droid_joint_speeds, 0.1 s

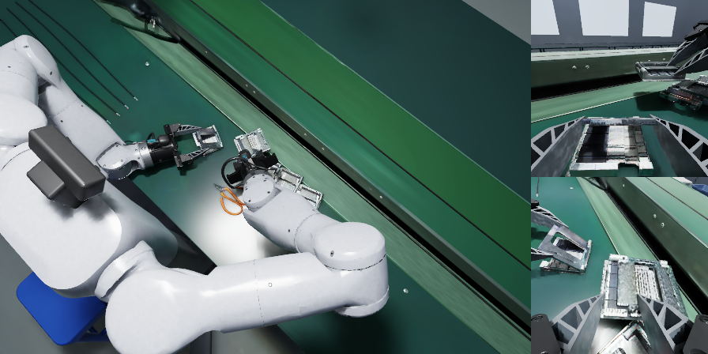R joints 4 -52 -58 -115 71 -10 -23, 354 -3 81, 42 65 -63, 90 -41 18, 32. L joints 50 -33 36 -103 -30 -47 61, 301 138 43, 89 -41 -19, -42 -91 0, 70. Camera 129 -281 1017, 21 20 -96, 68 -73 0

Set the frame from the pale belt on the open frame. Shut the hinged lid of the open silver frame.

[0.00, 0.00, 0.00, 0.00, 0.00, 0.00, 0.00, 1.00, 0.01, 0.01, 0.01, 0.00, 0.01, 0.01, 0.02, 0.00]
